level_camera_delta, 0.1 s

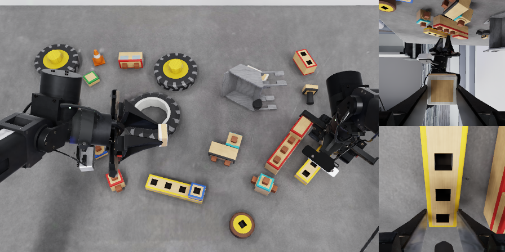R 327 679 354, 16 97 19, -72 -2 69, 31. L -55 533 300, 93 35 9, -10 1 100, 31. Camera 716, 1 86 51, 100 -1 0

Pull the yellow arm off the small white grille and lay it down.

R503502497498501499469 L500500500500500500469
